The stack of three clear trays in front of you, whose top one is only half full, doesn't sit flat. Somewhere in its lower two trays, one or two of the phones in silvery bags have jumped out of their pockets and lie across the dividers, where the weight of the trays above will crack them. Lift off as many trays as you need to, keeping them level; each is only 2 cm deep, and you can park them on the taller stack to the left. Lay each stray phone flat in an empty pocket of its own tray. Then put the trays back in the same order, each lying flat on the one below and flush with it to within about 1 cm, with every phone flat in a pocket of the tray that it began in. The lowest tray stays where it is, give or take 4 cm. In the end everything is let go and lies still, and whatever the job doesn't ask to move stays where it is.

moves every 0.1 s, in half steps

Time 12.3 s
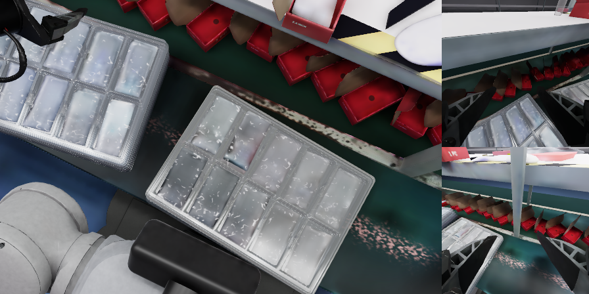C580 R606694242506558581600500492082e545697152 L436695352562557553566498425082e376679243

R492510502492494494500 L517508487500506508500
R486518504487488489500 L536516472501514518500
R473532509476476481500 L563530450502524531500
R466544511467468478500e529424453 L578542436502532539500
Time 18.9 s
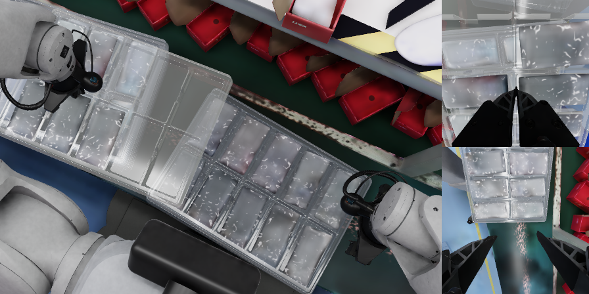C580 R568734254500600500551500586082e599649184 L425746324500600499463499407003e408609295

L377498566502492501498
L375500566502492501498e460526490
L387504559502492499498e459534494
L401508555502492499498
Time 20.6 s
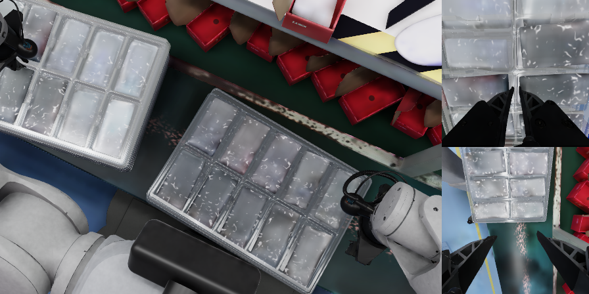C580 R568734254500600500551500586082e599649184 L394752340500600500469500405014e399619296

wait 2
L503478497
L507456496
L541440483500502500500
L572434468500504500500
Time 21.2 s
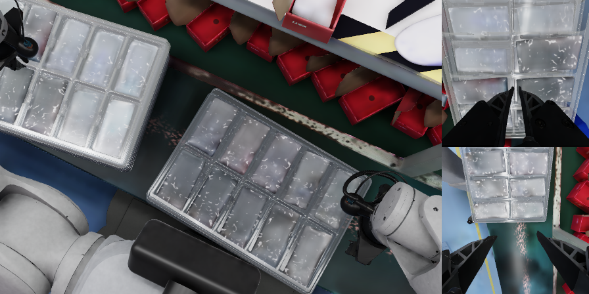C580 R568734254500600500551500586082e599649184 L399744337500600499469499405015e401613293

L605454451500506500500
L618476444502508501500
L631492434500510500500
L631496434499508498500e508492498
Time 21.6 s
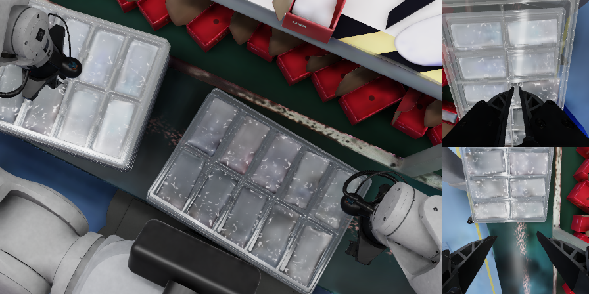C580 R568734254500600500551500586082e599649184 L422740326498600500465499406015e407605291

L631498434499508498500e502504506
L637500433499508498500
L635500431498510499500
L631502426496510499500
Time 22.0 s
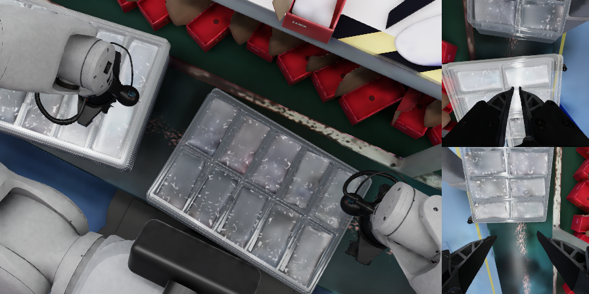C580 R568734254500600500551500586082e599649184 L445739315498600501462500408015e409606294

L630504428498510499500e535540553
L629504424498510499500e549548561
L630504422496508499500
L628506422496510501500
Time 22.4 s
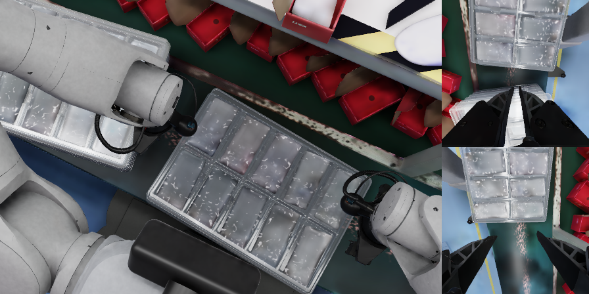C580 R568734254500600500551500586082e599649184 L474739301498600501458500409015e422614306

L629506424496512501500
L629506424496512501500
L628506429498510501500e653510507
L628506427498510501500e658500487
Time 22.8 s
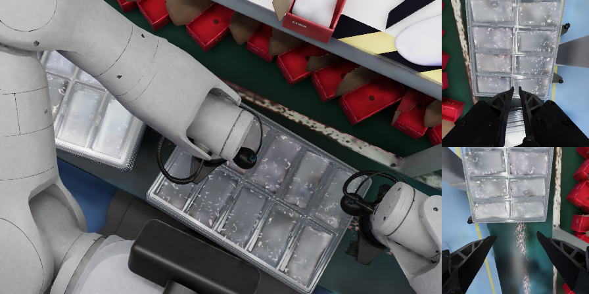C580 R568734254500600500551500586082e599649184 L500739287498600499454498411015e448620311

L616524438501510502500
L607542443501508502500
L576570453499506502500e620542468
L556588462e606544464
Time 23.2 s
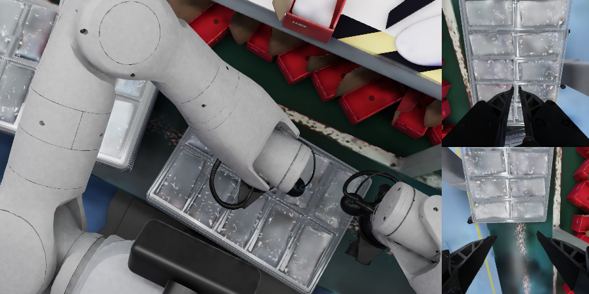C580 R568734254500600500551500586082e599649184 L520749277498600499450498413015e473625307

L522582482
L509568487
L500546494e536518480
L499530496e531502477
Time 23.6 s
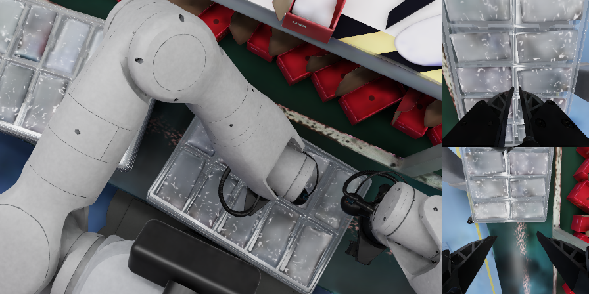C580 R568734254500600500551500586082e599649184 L522761275497600498450497414015e483632303

L499512502
L499504502
hold
hold
L501516502
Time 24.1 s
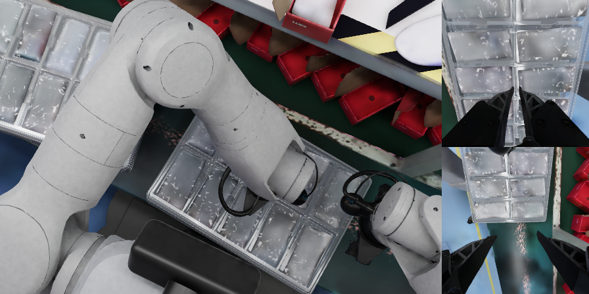C580 R568734254500600500551500586082e599649184 L522762275497600499449497414015e484632302

L501532502498502501500
L498540499
L495538497
L497528497e518514489
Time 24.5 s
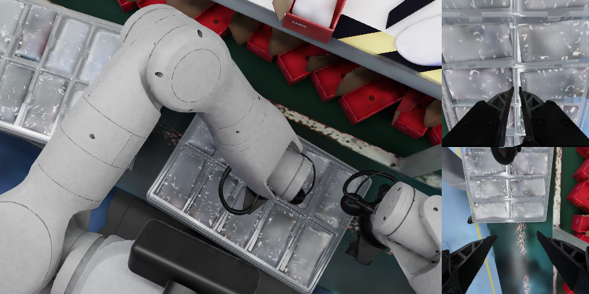C580 R568734254500600500551500586082e599649184 L522769275497600498449497414015e486637301

L499520498e517506487
L498510499500500500485
L498504501500500500485
L498502501500500500495
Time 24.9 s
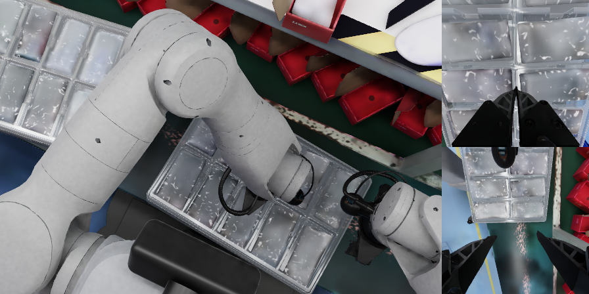C580 R568734254500600500551500586082e599649184 L522770275497600498449497414003e488637300

hold
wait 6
L498478501
L498454501
L502418501501500498498
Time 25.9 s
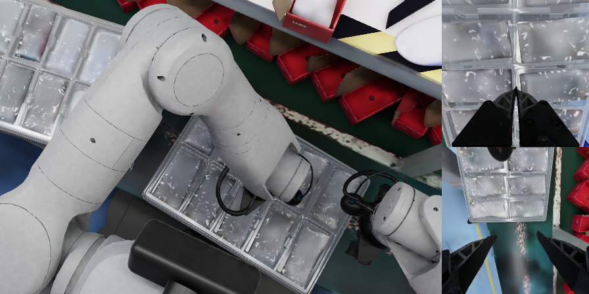C580 R568734254500600500551500586082e599649184 L520767275496600498448496414003e487635300

L511396503502500493498
L495388514504498493498
L479388522505498495498
L439418543503496497498
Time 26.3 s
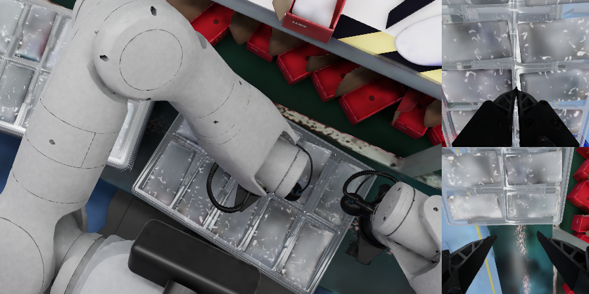C580 R568734254500600500551500586082e599649184 L518747276498600499449498414003e477618300

L416446557501494496498e387448526
L389474567501492498498e378468532
L386488563499490498498
L383494564500490500498
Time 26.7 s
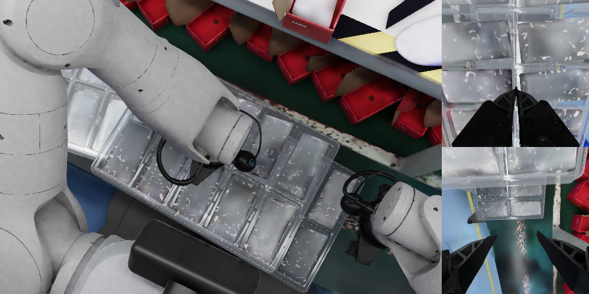C580 R568734254500600500551500586082e599649184 L494741290499600500452500412003e453610305

L383494566500490500498
L385492566499490498498e378484493
L385494566501490498498e378488483
L387494565501488498498
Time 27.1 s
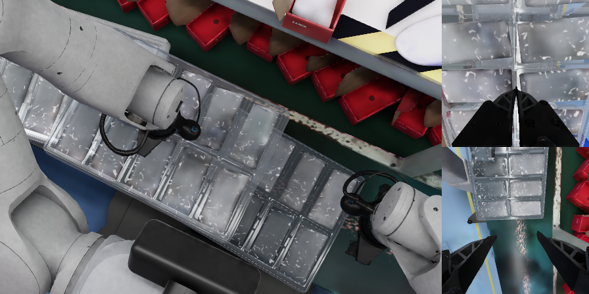C580 R568734254500600500551500586082e599649184 L470741302499600500456499410003e431607303

L387494565499490498498
L386494570502490499498
L383494574504490499498e424494462
L385494572502490499498e429498465
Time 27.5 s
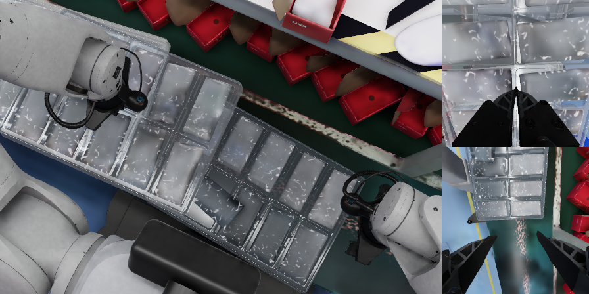C580 R568734254500600500551500586082e599649184 L446741315500600499461499408003e417604297

L387494571502488499498
L385494574504490499498
L381494573504492499498
L391500566502492501498
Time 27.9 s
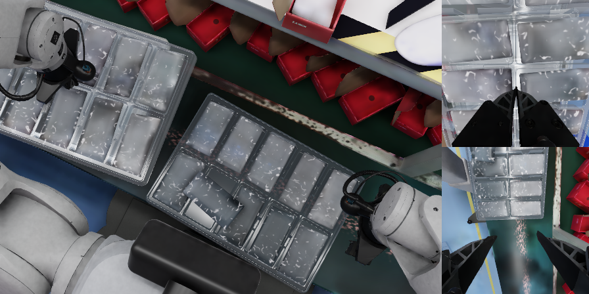C580 R568734254500600500551500586082e599649184 L423741327500600499466499406003e409606293

L402504559502492501498e464526495
L436518540e466532503
L463528524
L491526513
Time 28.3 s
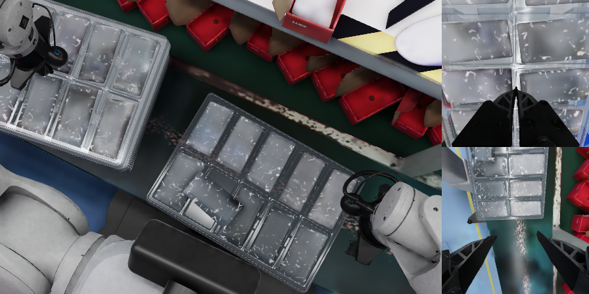C580 R568734254500600500551500586082e599649184 L411745334500600499469499405003e404611294

L498518509
L503506505
L504500507
L504498507
L504498507
L504500507
L504500507
L504498507
L503498505
L503498505
L503498505
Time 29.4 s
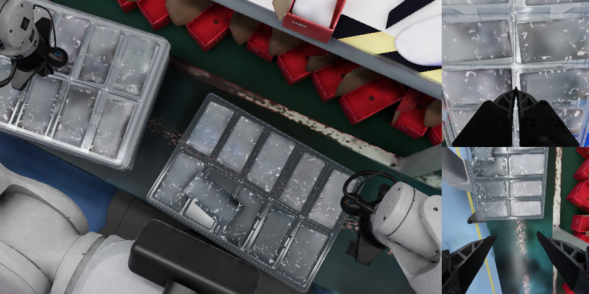C580 R568734254500600500551500586082e599649184 L411747334500600499469499405003e403612295

L503498505
hold
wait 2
R476510504500500500493
R455520508500502500493
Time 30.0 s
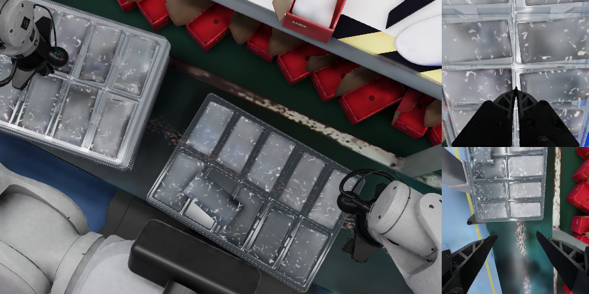C580 R565735255500600501552499586078e600647188 L411747334500600500469499405003e403612295

R420534511498502501500
R398544515498504499500
R390552515496508493500e482418712
R376564514496510491500e468474724
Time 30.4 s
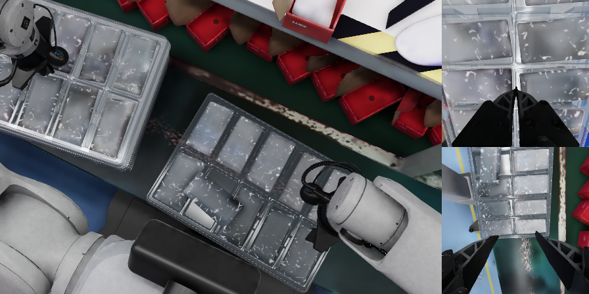C580 R549741260497600502553500585076e600638210 L411747335500600500468500405003e403612295

R359572513496510491500e449524731
R343576515494510493500e425552733 L497500495
R332578514495508495500e399564728 L497500495
R330576516497506497500e373566708 L497502497
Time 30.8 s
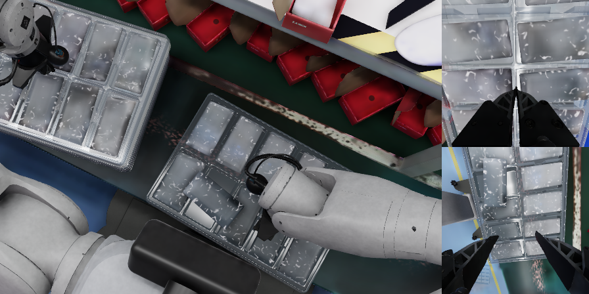C580 R524752264499600501559500581076e589642243 L411746335500600500468500405003e403612295

R344566514498504499500e364558664 L497502497
R374552517498504501500 L497502497
R414538519 L497502497
R431530514e409500553 L499502496
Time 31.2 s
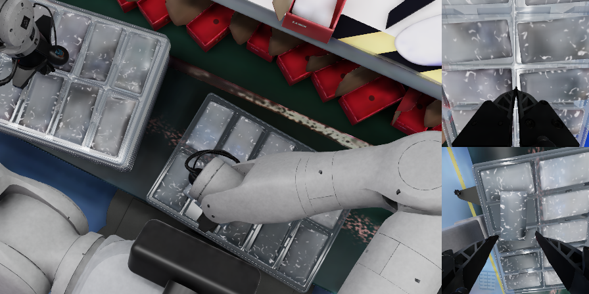C580 R502762267499600500561500579076e568650266 L411746335500600500468500405003e403612295

R459518509499502498500e429484537
R479510508
R493506506
Re489490505
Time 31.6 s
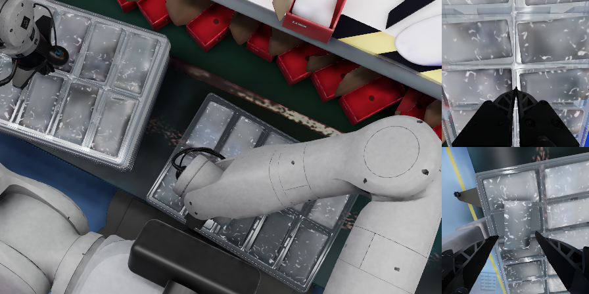C580 R496764268500600500562500579076e558649271 L411747335500600500469500405003e403613295

Re490488503
hold
hold
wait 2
R498520499500502500500
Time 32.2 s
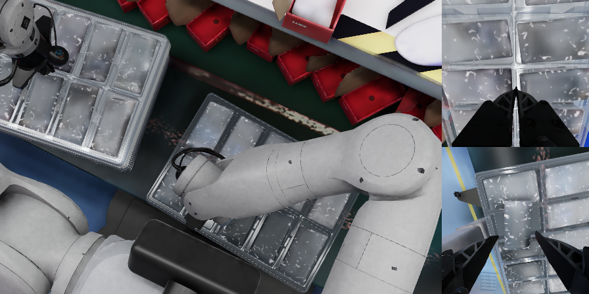C580 R496764268500600500562500579076e557647271 L411747335500600500469500405003e403613295

R493540498500504500500
R495548495e458508515
R498544499e450498515
R503532503
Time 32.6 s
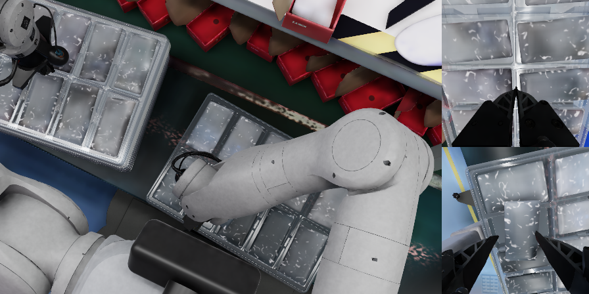C580 R495773267500600499563500578076e550650273 L411747335500600500469500405003e403613295

R503520503
R500510500500500500462e477488506
R499504498500500500462e479484506
R503500503502500499474
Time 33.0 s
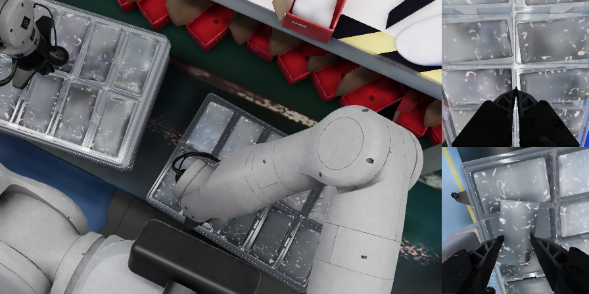C580 R495775267500600500563500578051e546649274 L411747335500600500469500405003e403613295

R502500501500500500487
R502500501500500500487
R502500501500500500487
hold
